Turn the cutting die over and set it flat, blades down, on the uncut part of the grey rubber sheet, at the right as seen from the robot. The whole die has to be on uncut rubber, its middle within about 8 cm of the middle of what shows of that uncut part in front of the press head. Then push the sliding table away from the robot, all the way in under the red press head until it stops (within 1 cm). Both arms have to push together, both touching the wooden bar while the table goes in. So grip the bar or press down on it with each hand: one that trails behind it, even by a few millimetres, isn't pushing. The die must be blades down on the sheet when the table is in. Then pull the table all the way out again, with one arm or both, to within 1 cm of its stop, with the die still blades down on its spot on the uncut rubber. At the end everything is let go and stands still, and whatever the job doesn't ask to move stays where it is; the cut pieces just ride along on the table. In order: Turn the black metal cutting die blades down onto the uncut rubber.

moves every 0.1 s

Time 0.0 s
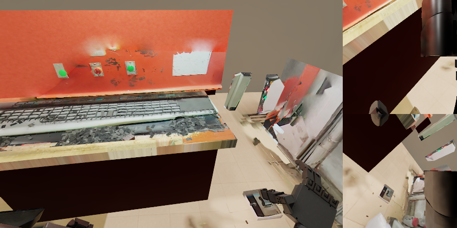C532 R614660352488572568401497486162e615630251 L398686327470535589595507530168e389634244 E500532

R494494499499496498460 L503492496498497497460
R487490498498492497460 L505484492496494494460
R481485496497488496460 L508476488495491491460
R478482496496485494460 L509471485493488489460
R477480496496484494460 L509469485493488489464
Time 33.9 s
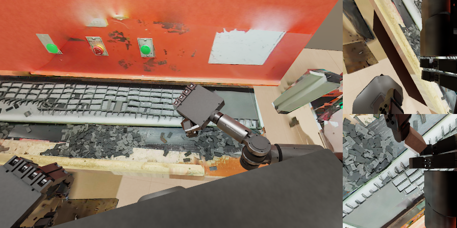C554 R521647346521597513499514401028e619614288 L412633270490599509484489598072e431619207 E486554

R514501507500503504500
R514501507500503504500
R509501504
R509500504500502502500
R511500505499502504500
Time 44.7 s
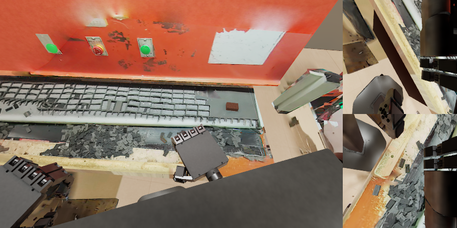C554 R509655304497600504467503406071e600623270 L412633270490599509484489598072e431619207 E486554

R487493484502497497500e485500498
R495497494e494500499
hold
hold
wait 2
R499509500e500500500
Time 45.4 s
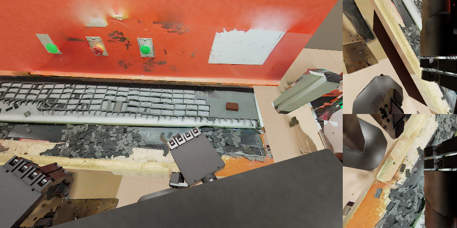C554 R507655301499600505469505405071e596623269 L412633270490599509484489598072e431619207 E486554

R498530499e499500498
R500544500e498500497
R503535501e499500498
R503515501e500500499
R501502501
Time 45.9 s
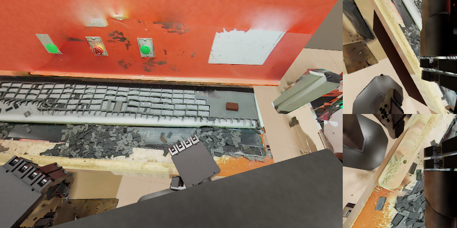C554 R508669302500600506468505405072e595623269 L412633270490599509484489598072e431619207 E486554

hold
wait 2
L500499502500500500500e499500500
L498496507502500499500e498501500
L497493514505499499500e497501499
L497491519508499498500e498500499
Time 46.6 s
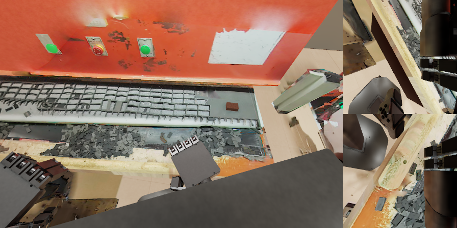C554 R508669302500600506468505405072e595623269 L411631274491599514483485597072e430620207 E486554

L497488524509499497500e497501500
L498486529510498496500e495501499
L499485532510498495500e495501499
L501485533509499494500e493502499
L503486535509499493500e492502498
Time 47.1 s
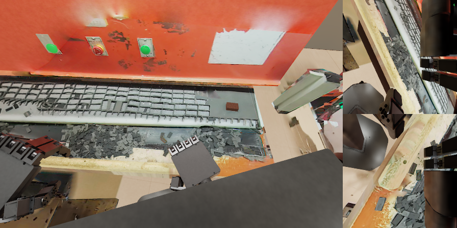C554 R508669302500600506468505405072e595623269 L410624291499595531477469592072e428621206 E486554

L508488535508499493500e492502497
L512492534505500493500e492502496
L517496533503501492500e489502496
L522501531501501493500e489502495
L528507528499502494500e489502494
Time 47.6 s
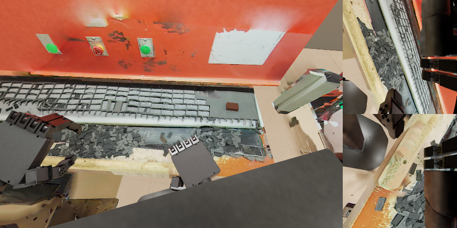C554 R508669302500600506468505405072e595623269 L418622309511592537471467590073e423622204 E486554

L534513524497503495500e488502495
L538518519494504497500e487502494
L541523512492505499500e486502494
L543527506492505501500e486501493
L543531499492505503500e486501493
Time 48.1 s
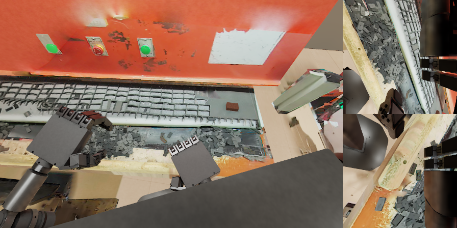C554 R508669302500600506468505405072e595623269 L438635316515596525476479595073e416623201 E486554

L542533493491506504500e486501493
L537532488491506505500e486500495
L533531485492505506500e487500495
L528530483493505506500e488500495
L523526483494505506500e490500496
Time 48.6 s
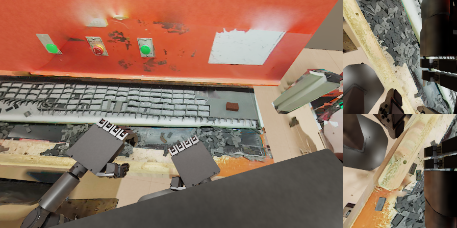C554 R508669302500600506468505405072e595623269 L455652309507599508487492599073e409623198 E486554

L518521485496504505500e492500497
L512515488497503504500e494499497
L507508493498501502500e496500499
L502502498e498500500
hold
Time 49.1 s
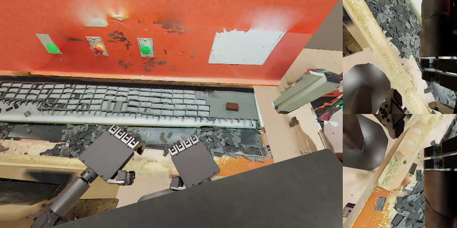C554 R508669302500600506468505405072e595623269 L459658305501600505490495599073e407623197 E486554

hold
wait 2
L500508500e502500502
L500523500499501501500e511499503
L501532499e518497504
L500526500500499499500e516497503
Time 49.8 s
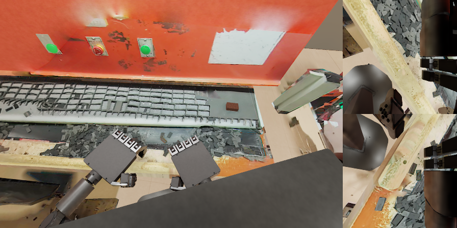C554 R508669302500600506468505405072e595623269 L460667305500600505492495600073e411623198 E486554

L500511500e507498501
hold
hold
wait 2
R499500501500500500492 L500499501500500500492
R499500501500499500492 L500499502500500500492
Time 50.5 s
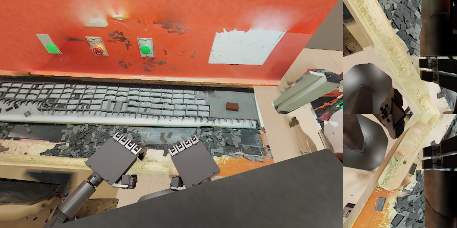C554 R508669302500600505469505405066e595623269 L460669305501600504491496599066e412622198 E486554

R500499502501499500484 L500499502500500500484
R500500503501500500484 L500499503500500500484
R499500502500500501484 L500499503500500500484
R499499501500500501484 L500499502500500500485
R500500501500500500491 L500500501500500500491
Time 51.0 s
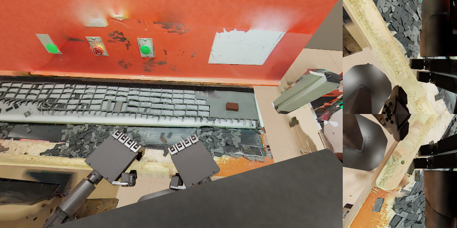C554 R507669303499600506469506405038e595623269 L459669306501600505490495599039e412623199 E486554

hold
hold
hold
R500499502 L500499501
R500499503 L500499502
R500500503 L500500503
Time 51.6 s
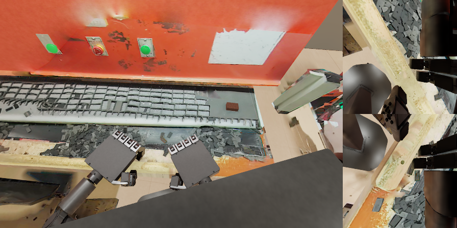C554 R507669303499600506469506405037e596623270 L459669307502600505490496599038e412623200 E486554

R500500504 L500500504
R500499506 L501500506
R500500507 L501499507
R500500508 L500499508
R501499509 L500500509
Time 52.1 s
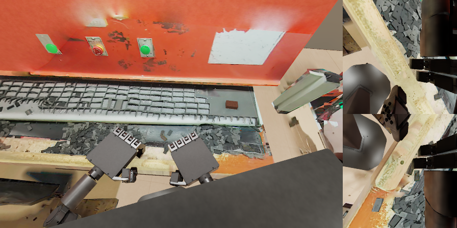C554 R507669306499600506469506405037e596623272 L460669310502600504490496599038e412623203 E486554

R501499511 L501500512
R501499513 L501499513
R501499514 L501499513
R501500513 L501499513
R501500513 L501499513
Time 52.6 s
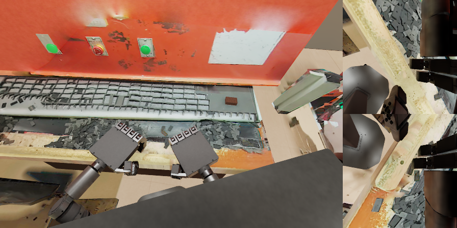C554 R508669313499600506469506405037e598622275 L460669317502600505491495599038e413623210 E486554

R501499513 L501499513
R500499513 L501499514
R500499513 L501499514
R501499513 L501499513
R501500513 L501500513
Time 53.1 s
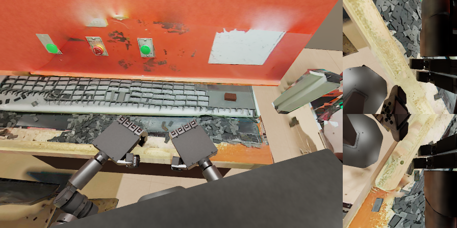C554 R509669320499600506469506405037e599621279 L461669323502600504491496599038e414623217 E486554

R501500513 L501499513
R501499513 L501499513
R501499513 L501499513
R501499514 L501499513
R501499513 L501500513
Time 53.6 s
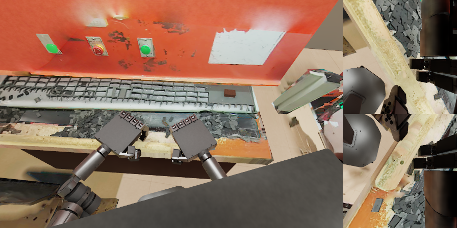C554 R509669326499600506469505405037e600620283 L462669330502600504491496599038e415622224 E486554

R501499513 L501499513
R501500513 L501499513
R501500513 L501499513
R501499508 L500499508
R501499507 L500499507
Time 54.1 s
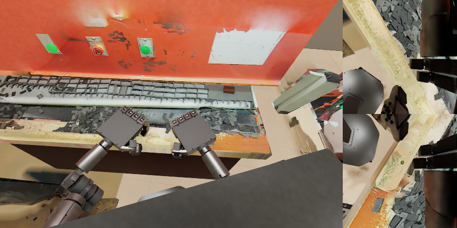C554 R510669332499600506469505405037e601619285 L462669336502600504491496599038e416620230 E486554

R500500509 L501500509
R500499508 L501499509
R501499507 L500499508
R501500507 L500500507
R500500507 L501499507
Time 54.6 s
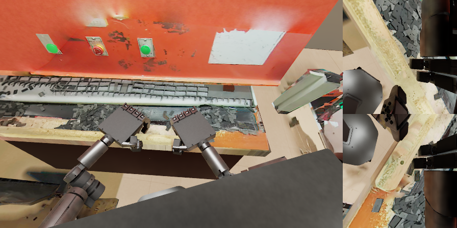C554 R510669336499600506469505405037e601618287 L462669340502600504491496599037e416618234 E486554

R500499506 L500499506
R500499506 L500499506e495498507
R500500505 L500500506e495498507
R501500504 L500500505
R501499504 L501499504
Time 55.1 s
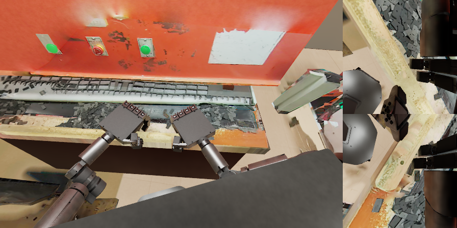C554 R510669339499600506469505405037e601617289 L463669342502600504491496599037e415617238 E486554

R500499504 L501499504
R500500504 L500500504
R500500502 L500500503
R500499502 L500499502
R500499503 L500499503
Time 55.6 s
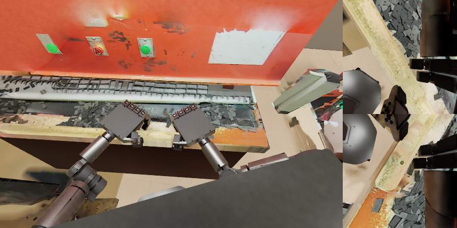C554 R510669340499600506469505405037e601617289 L463669344502600504491496599037e416616239 E486554

R500500503 L500500503
R500500502 L500499503
R500499502 L500499503
R500499503 L500500503
R500500503 L500500502
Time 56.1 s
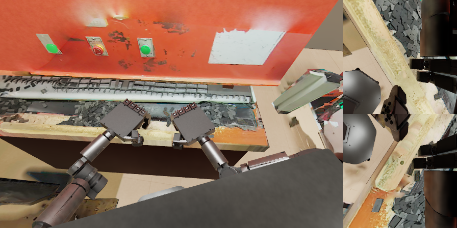C554 R510669342499600506469505405037e601617290 L463669345502600504491496599037e416615241 E486554

R500500502 L500499502e495499503
R501499502 L500499503e494499504
R500499503 L500499503
R500500503 L500500503
hold
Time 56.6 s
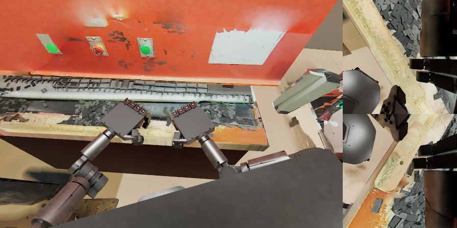C554 R510669342499600506469505405037e601617290 L463669346503600504491496599037e415615242 E486554

hold
hold
hold
R500499499 L499499499
R500499498 L499499498
R500500497 L499500497
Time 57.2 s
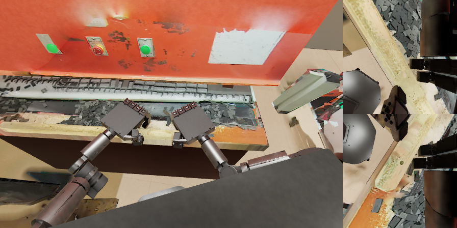C554 R510669342499600506469505405037e601617290 L463669346502600504491496599037e415615242 E486554

R500500496 L500500496
R500500494 L500500495
R499500493 L500499493
R499500492 L499500491
R500500491 L499500491
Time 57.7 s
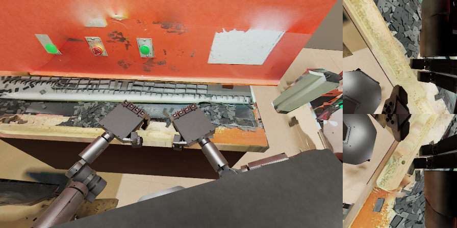C554 R510669340498600506469505405037e601617289 L462669343501600505490495599038e414617238 E486554

R500500489 L499500489
R499500488 L499500488
R499500487 L500501487
R499500486 L500501487
R499501487 L499500487
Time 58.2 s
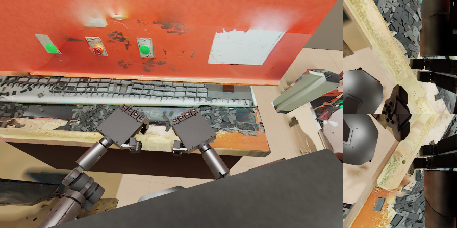C554 R510669333499600506469506405037e601619286 L461668337501600505490495599037e412620231 E486554

R498501487 L499501486
R498500487 L499500487
R499500487 L500500487
R499500487 L500501487
R499500487 L499501487
